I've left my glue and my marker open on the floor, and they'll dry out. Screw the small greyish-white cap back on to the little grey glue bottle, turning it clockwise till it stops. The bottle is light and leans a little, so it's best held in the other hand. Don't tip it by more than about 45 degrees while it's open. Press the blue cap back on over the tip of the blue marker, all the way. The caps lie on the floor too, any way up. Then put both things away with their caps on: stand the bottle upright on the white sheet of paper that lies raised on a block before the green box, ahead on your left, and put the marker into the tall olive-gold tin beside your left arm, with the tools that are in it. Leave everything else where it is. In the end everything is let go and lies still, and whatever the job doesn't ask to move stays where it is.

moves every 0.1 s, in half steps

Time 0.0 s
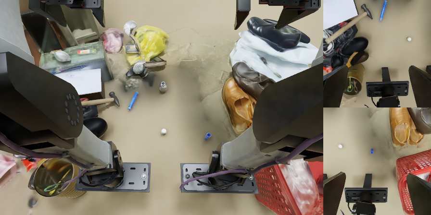C560 R553563341501589546600500498087 L459564346503588548600500493087

R487524512495506504500 L511526495495490495500
R474548524488512510500 L522552490489480491500
R469554530486514510500 L525556487489476489500
R465558537487518512500 L530550487493470490493
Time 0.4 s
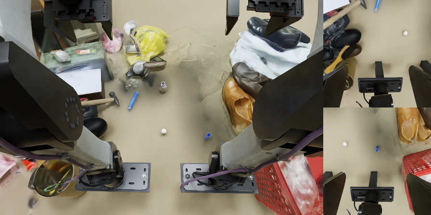C560 R549569344498592540600504495087 L461574345505592538600495500086

R466562541487522512500 L530544489497464490493
R469556536488522510500 L528538488497466490500
R467558538488524510495 L528542490495466489500
R464562541486524510495 L531548491495464489500
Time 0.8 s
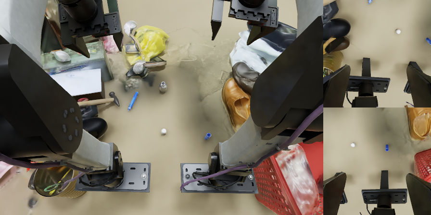C560 R544578349496594533599509486084 L466583343504595532598490516081

R467556536488522510500 L528544490495466491500
R465562537486522510500 L532546487493464490494
R463564537485524513500 L530548489493462490494
R466556533486522510500 L528544488495466489500
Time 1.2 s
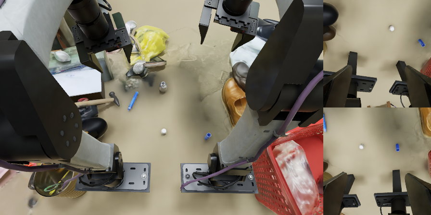C560 R539588355494596526596512476083 L471594340505597525594487532075

R462562534485522513500 L530548487493466490500
R457566533483522513500 L533550491493464490500
R459560530485520513500 L533544491495468489500
R455566531483520515495 L535550490492466488493
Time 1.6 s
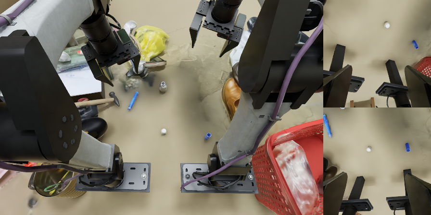C560 R534597360493598520593513465082 L475603338506598519587486546074

R450566531482522518495 L535554490490464486493
R451558526484518517500 L535550490490468488495
R447562527480518518500 L537554490488466487500
R444562530481520520500 L543562490487466483500
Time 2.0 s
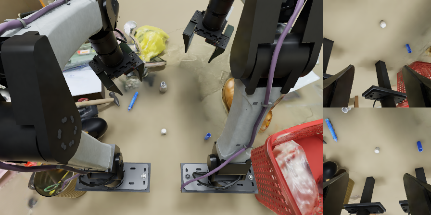C560 R530606364491599514589514457078 L478611337507599515580486558068

R448552529485518519500 L540560489485468483500
R445552534485520519500 L542564488484468482493
R442548539487520520500 L545564491484466482493
R446542536486518518500 L543558490485468483500
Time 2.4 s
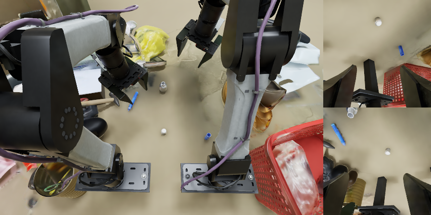C560 R525617370486599507584516448078 L482622335511599510569485571062

R443550533485520519494 L544562488482468482500
R441554533481520520494 L545564489482466482500
R446546530483518519500 L542558488484468482500
R444552530483520519500 L544562488482468482494
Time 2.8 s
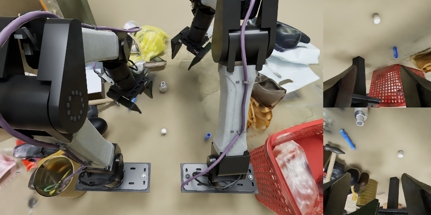C560 R519627376480598502578517440072 L487633333516599504557488582062

R441554527481522522500 L546564487482466482494
R445546526483520519500 L544558488482468482500
R441550527481520520500 L546560485482466482500
R439554527477520521500 L547562489482464480500
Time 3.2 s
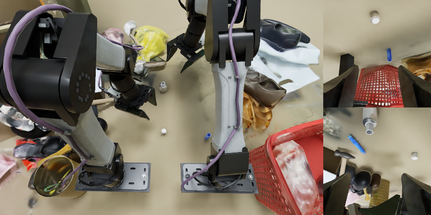C560 R513637382474596497570517430072 L492644332522597499541492591056

R444546524479518521500 L542556488484468482500
R447556513478516519500 L542562488482470482493
R452558501478514517500 L543562490485470483493
R457552502480512516500 L541560491487474483500
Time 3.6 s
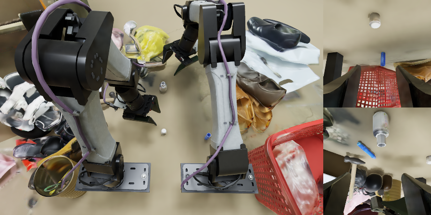C560 R508647387468595493564516424072 L496655330528596495528497596050

R465548500485508514500 L531554491490480486500
R472540495489506511500 L523544500495488489500
R476530494490504509500 L519538501496492493500
R479528491490502509500 L515532496496496493500
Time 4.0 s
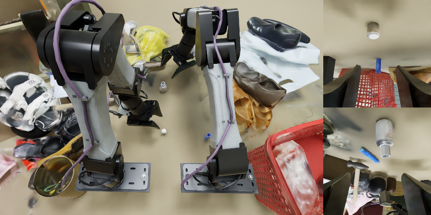C560 R507653388466594493561516423072 L498663331531595496521497598050

R480528487490502509500 L514526490494496493500
R480524487490502509500 L513522486492498494500
R480520487492502508500 L512520482492498494500
R481522483490502507500 L509518481491498496500
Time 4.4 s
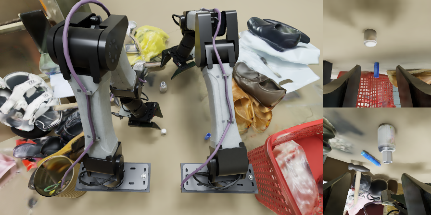C560 R506655389465594494561518422072 L499667332532595497521496598050

R482528480488500508500 L509518481491498496500
R483530476485500506500 L509518481491498496500
R482528474485500506500 L511514478491500496500
R483518476488500508500 L511506478491500496500
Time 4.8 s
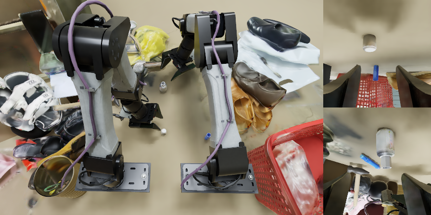C560 R506658389465594494560517422072 L499669332532595498520495598050

R482510480490500507500 L509502479491500496500
R481508478488500508500 L509502479491500496500
R483508476488500508500 L508502477488500495500
R483508476487500506500 L508502477488500495500
